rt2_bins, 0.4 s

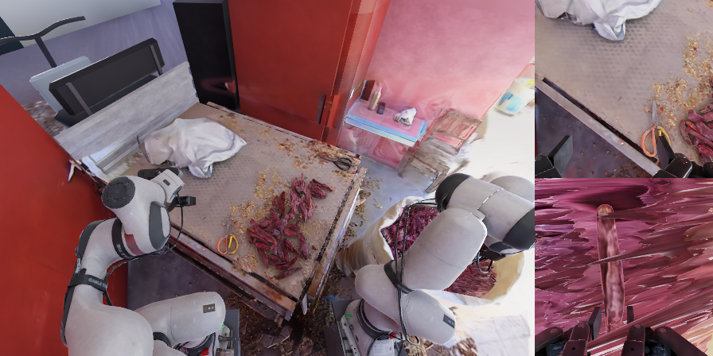R 180 -844 55, 0 0 -100, 13 -99 0, 31. L 354 360 401, 49 0 -87, 0 -100 0, 89. Camera -114 67 1093, 63 -4 -78, -7 -100 -1

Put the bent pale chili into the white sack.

0 128 128 135 128 128 128 168 128 128 128 128 128 128 0
